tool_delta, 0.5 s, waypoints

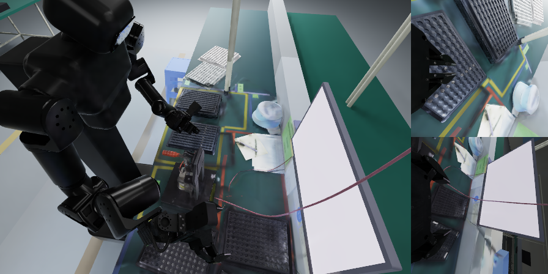R 65 599 139, 82 57 10, 11 2 -99, 107. L -46 865 743, 45 81 36, 64 -1 -77, 18. Camera 913, 0 78 63, 100 -1 0

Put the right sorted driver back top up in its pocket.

L486498497500559501501
